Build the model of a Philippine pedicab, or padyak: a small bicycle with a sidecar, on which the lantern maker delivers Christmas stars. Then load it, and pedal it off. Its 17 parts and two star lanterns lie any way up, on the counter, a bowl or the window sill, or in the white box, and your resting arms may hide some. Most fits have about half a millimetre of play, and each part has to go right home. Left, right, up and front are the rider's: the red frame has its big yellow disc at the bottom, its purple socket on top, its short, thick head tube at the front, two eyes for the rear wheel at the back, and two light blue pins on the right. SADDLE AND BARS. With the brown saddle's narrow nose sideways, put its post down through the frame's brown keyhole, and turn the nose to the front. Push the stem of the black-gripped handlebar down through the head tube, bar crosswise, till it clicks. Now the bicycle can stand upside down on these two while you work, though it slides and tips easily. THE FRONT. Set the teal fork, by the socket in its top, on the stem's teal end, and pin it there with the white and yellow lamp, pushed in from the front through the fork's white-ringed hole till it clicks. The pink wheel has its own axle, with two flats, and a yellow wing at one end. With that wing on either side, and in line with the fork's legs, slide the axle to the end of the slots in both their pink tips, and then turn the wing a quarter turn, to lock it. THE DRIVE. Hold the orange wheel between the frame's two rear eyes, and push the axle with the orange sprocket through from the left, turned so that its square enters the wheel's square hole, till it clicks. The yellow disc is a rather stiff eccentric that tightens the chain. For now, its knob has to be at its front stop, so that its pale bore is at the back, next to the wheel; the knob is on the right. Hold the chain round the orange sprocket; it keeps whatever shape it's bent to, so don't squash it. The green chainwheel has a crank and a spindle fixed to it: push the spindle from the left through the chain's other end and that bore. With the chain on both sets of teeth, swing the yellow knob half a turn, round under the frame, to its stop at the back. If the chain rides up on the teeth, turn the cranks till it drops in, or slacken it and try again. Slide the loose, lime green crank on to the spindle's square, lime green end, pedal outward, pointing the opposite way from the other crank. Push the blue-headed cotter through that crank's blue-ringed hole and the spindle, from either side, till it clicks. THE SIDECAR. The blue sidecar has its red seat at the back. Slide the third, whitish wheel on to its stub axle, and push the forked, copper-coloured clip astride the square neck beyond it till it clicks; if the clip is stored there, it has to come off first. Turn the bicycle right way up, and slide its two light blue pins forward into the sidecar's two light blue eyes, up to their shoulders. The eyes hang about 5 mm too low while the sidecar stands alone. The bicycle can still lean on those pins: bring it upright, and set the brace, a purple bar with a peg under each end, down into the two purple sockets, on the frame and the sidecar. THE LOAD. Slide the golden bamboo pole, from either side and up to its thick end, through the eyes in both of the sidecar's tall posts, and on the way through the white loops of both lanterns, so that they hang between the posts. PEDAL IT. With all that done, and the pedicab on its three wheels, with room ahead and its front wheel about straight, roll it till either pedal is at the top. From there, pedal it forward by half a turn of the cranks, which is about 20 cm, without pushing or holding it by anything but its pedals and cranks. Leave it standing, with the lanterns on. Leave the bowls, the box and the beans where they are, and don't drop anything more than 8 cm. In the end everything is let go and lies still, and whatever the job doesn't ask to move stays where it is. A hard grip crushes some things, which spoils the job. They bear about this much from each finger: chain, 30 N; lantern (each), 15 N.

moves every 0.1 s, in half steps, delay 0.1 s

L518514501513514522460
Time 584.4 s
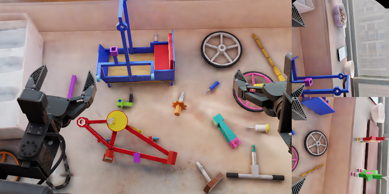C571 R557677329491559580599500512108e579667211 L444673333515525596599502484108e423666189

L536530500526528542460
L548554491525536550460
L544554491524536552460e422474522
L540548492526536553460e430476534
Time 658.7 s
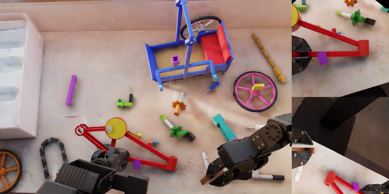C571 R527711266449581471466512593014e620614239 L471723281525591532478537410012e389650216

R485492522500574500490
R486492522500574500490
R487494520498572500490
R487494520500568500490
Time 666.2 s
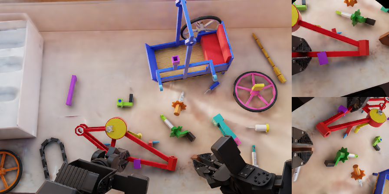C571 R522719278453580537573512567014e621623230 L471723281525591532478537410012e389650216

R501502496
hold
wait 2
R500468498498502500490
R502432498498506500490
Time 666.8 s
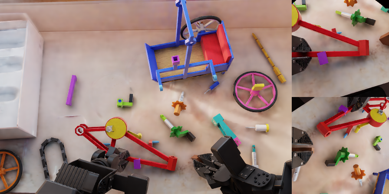C571 R523718276455582535574513566014e621623229 L471723281525591532478537410012e389650216

R511438518504536501490
R523470524504562501490
R512522500498544502490
R499554494497518504490
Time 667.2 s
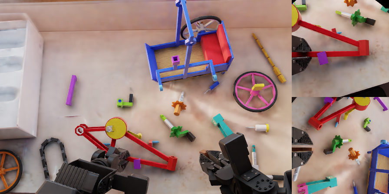C571 R526711280467581548589511543014e622622227 L471723281525591532478537410012e389650216

R500538498498508502490
R500512498
R497496506
R499496508
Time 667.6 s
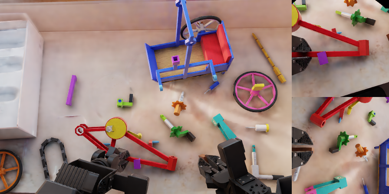C571 R527717278469582548591513538014e620626227 L471723281525591532478537410012e389650216

R499496508
R499496508
R499496506
R499496504
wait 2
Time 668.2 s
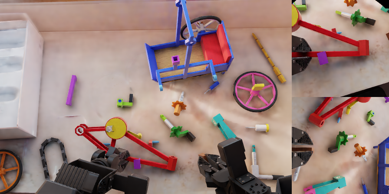C571 R526717279469582548592513538014e620627227 L471723281525591532478537410012e389650216

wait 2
R498504502500498500490
R497510504500496502490
R497512504
R502510502
R500506500
R500504498
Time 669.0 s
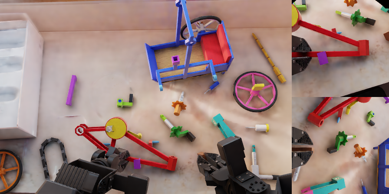C571 R526718280467581548591513539014e620627228 L471723281525591532478537410012e389650216

R499504496
R499504496
R501504496
hold
R500502498500500500520
R500500500500500500520
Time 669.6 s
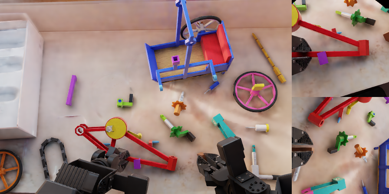C571 R526719280467581548591514539015e620627228 L471723281525591532478537410012e389650216

R500500500500500500516
R500500500500500500507
hold
hold
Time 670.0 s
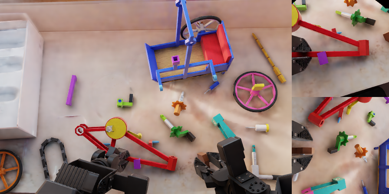C571 R526719279467581548591514539032e620627227 L471723281525591532478537410012e389650216

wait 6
R513472484
R523444467
R518466476500502498500
R505498493
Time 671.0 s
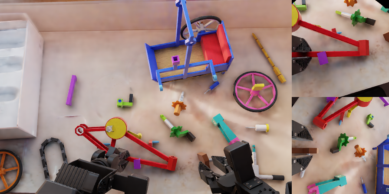C571 R528713276467581548591514539032e622623225 L471723281525591532478537410012e389650216

R498506498
hold
hold
hold
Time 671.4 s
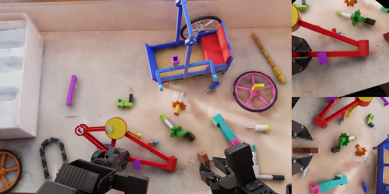C571 R529713275468581548591513539032e623623224 L471723281525591532478537410012e389650216

R497510506502502498500
R495518509
R491520507500502500500
R495510505
R497508506
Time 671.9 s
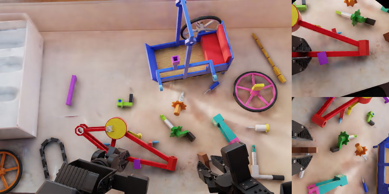C571 R528716277469581549592512538032e621625226 L471723281525591532478537410012e389650216

R497510508
R495512507
R493512507
R495512507
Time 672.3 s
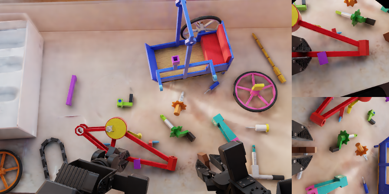C571 R527718278469581549592512538032e620627227 L471723281525591532478537410012e389650216

R495506505
R498502502502500500467
R498500500502500500467
R500502498500500500477
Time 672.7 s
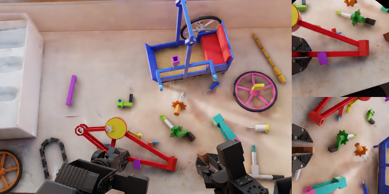C571 R526719279469581550592512538018e619628227 L471723281525591532478537410012e389650216

R500502498498500500487
R500502498498500500487
R500502498500500500487
hold
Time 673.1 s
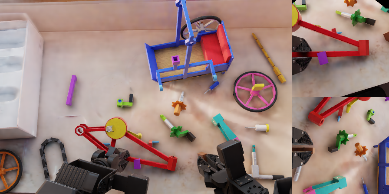C571 R526719279469581550592512537014e619628227 L471723281525591532478537410012e389650216

hold
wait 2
R500466498
R500430498498498500490
R498450512
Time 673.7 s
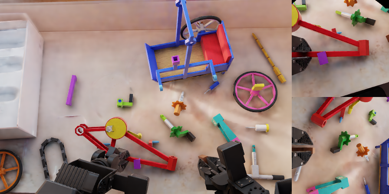C571 R526714277469582547592513538014e620627227 L471723281525591532478537410012e389650216

R500490516
R501512506
R498514502
R498512502
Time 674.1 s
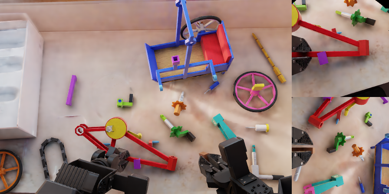C571 R527714279469582549592512538014e621625227 L471723281525591532478537410012e389650216

R498512502
R498512502
R497508504
R498502502
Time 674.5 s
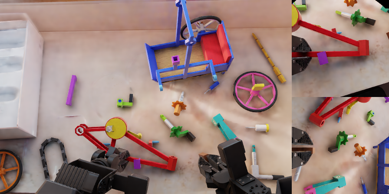C571 R527717278469582549592512538014e620627227 L471723281525591532478537410012e389650216

R497498504
R497496504
R497496504
R497496504
R497496504
R498496502
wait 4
R500504502498498502490
R498510502
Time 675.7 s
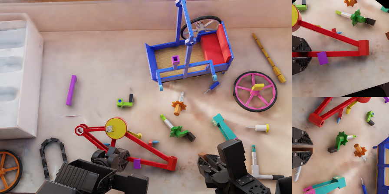C571 R526717278468581549591513539014e620627227 L471723281525591532478537410012e389650216

R505512507
R501508504
R500506500
hold
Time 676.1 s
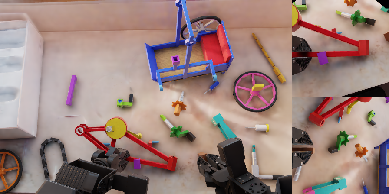C571 R526719279468581548591513539014e620627227 L471723281525591532478537410012e389650216

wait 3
R500502500500500500530
R500500500500500500530
R500500500500500500525
R500500500500500500510
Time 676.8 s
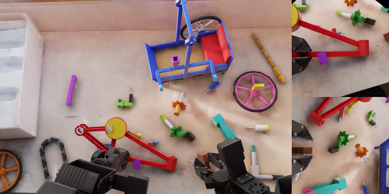C571 R526719279468581548591513539040e620628227 L471723281525591532478537410012e389650216

hold
hold
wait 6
R515474484498500500500
R529446468496502499500
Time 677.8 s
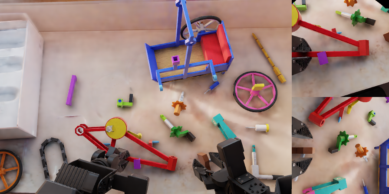C571 R526718278468582548591514539042e620626227 L471723281525591532478537410012e389650216

R556462476481514491495
R576488491466526485495
R583492511464530482500 L498480498
R587494513462530482500 L498458500
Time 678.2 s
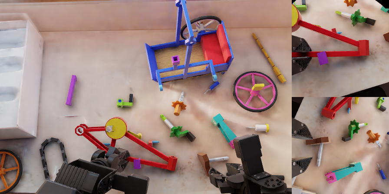C571 R541714271481594530597513521038e624618226 L470723280524592530478536409012e388650217

R593496514459532480500 L495440519498500498490
R599498515457534477500 L486434536495498495490
R570516519470524485500 L466432566491496493490
R546536517483516491500 L453432584485496490490
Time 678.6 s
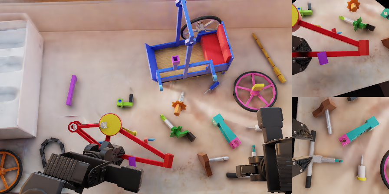C571 R558716271498600502600502497038e623616230 L467713283528594522479528406012e386646221

R522526503491508495500 L440430598487494490490
R508510501e496512497 L440430600487492492490
Re499508494 L441434594485494492490
L443434594485494490490
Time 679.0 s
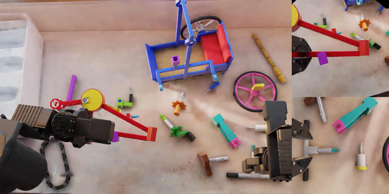C571 R561719271500600498600500493038e622618231 L457703297533594510483516403012e382640227

L466456564493494495490
L491480531
L508494503
L504496503
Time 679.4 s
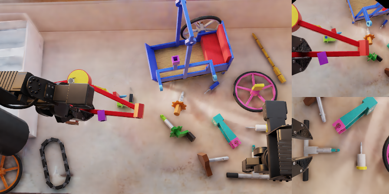C571 R561719271500600498600500493038e622619231 L451696307535593506487511401012e383638233

L504496503
L504496503
L504496503
L502496502
hold
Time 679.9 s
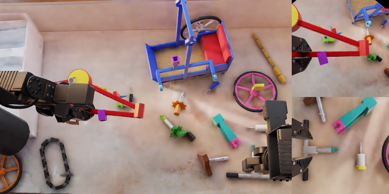C571 R561719272500600498600500493038e622619231 L451696307535593506487511402012e383638233

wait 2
R500512500502500500500
R498522498
R497522493502500500500
R497514493
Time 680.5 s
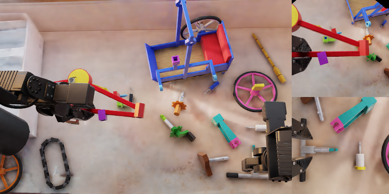C571 R561722272501600500600499493038e622620231 L452696307536593506487512402012e383638233

R497512493
R496514497
R499516496
R499516496
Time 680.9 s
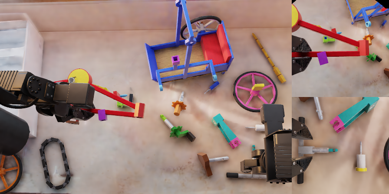C571 R561724272501600501600499494038e621621231 L452696307536593506487512402012e383638233

R499516496
R498512498
R498506498498502500462
R498502498498502500462
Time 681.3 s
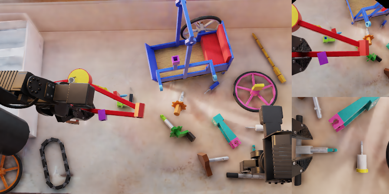C571 R561727272501600500600499493027e621622232 L452696307536593506487512402012e383638233

R498500498500500500472
R500500498500500500483
R501500496500500502483
R500500498500500502482
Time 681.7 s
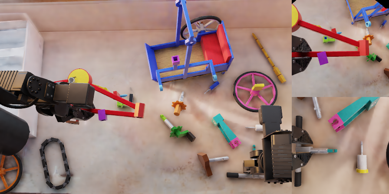C571 R561727272500600500600500493018e621622232 L452696307536593506487512402012e383638233

hold
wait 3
R490460498501500504490
R480420501501500508490
R435410516509500534490
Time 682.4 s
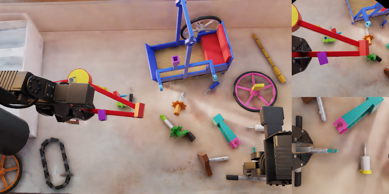C571 R559722270498600499600502493018e622620230 L452696307536593506487512402012e383638233

R391418524514500557490
R380428516513498563490
R376436517514498565490
R375446513512500565490
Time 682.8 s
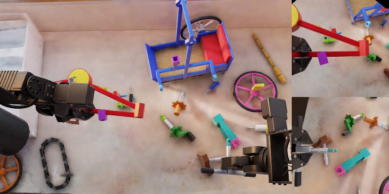C571 R536705273457590506590543496018e625613227 L452696307536593506487512402012e383638233

R371454513510500566490
R365464510512500569490
R365476510511500571490e469586505
R362488503509498570490e448616508
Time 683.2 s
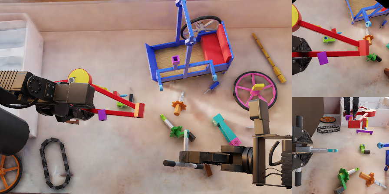C571 R507695276418556513557582503018e622620227 L452696307536593506487512402012e383638233

R361496511509500572490
R393502526506500555490
R427506541502500537490
R466502535503502519490
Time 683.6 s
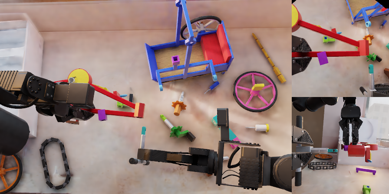C571 R482693280402513514514599509018e610641230 L452696307536593506487512402012e383638233

R490502515
R501502504
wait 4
R501498506
R502498510
R502496512
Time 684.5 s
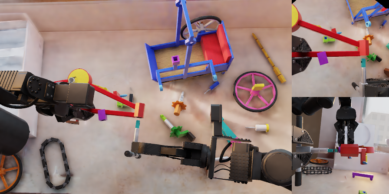C571 R480694283401508515510599510018e606645232 L452696307536593506487512402012e383638233

R502494514
R502494516
R502496516
R503496519
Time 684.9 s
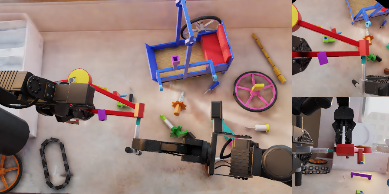C571 R480693285401508515510599510018e605645233 L452696307536593506487512402012e383638233

R503494519
R502496516
R502496514
R502496516
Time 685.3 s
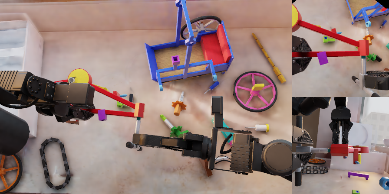C571 R480693288401508515510599510018e605645235 L452696307536593506487512402012e383638233

R502494516
R502494516
R504496517
R504496515
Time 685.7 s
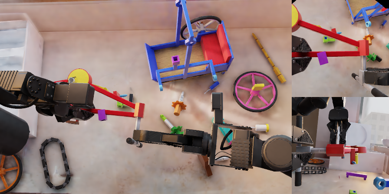C571 R481693290401508515509599510018e604645236 L451696307535593506487512402012e383638233

R504496517
R502498516
R502498516
R504496517
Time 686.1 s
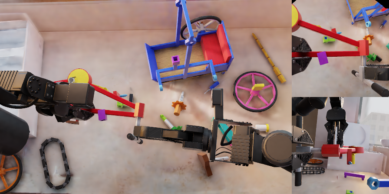C571 R481692293401508515509599510018e603645237 L451696307535593506487512402012e383638233

R503496519
R504496517
R503496519
R505496521
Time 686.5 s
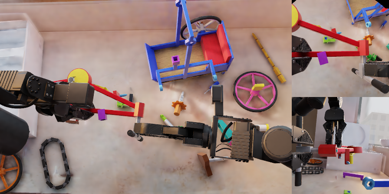C571 R481692294401508514509599510018e603645239 L451696307535593507487512402012e383638233

R505496521
R505496521
R505496523
R505496521
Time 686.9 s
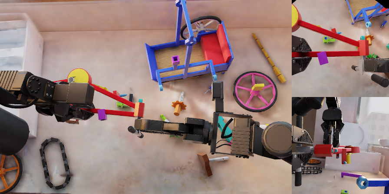C571 R481692297401508514509599510018e602644240 L451696307535593507487512402012e383638233

R504496515
R503498509
R501498506
R501498506
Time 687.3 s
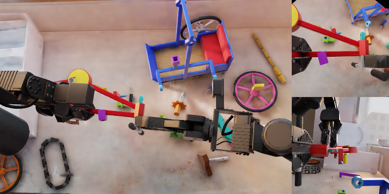C571 R482692298401508515509599510018e602644241 L452696307536593506487512402012e383638233

R501498506
R501498504
R501498504
R501498504
R501498504
hold
R500498502498500500514
R500498502498500500512
R500500502500500500510
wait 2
